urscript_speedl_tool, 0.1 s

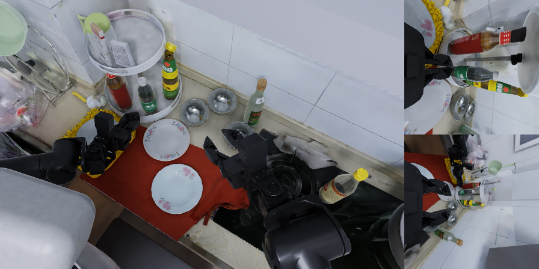R 37 679 322, -40 45 80, 89 0 45, 40. L -237 913 518, 32 41 86, 94 -2 -34, 0. Camera 974, 0 90 43, 100 0 0

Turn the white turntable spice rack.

speedl(in_tool([0.000, 0.000, 0.000, 0.00, 0.00, 0.00]), a=5) # right
rq_move(146) # right
speedl(in_tool([-0.004, -0.139, -0.005, -0.44, 0.00, 0.18]), a=5) # left
rq_move(255) # left
